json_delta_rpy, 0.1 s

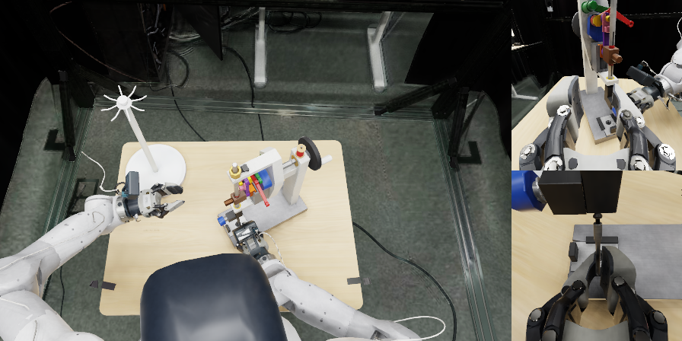R 408 -32 64, 83 44 -35, 47 -88 0, 4. L 442 134 249, 15 -96 23, -99 -15 0, 35. Camera 17 -44 1255, 44 -3 -90, -1 -100 2

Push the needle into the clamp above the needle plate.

{"right": {"grip": 0.00}, "left": {"grip": 0.28}}
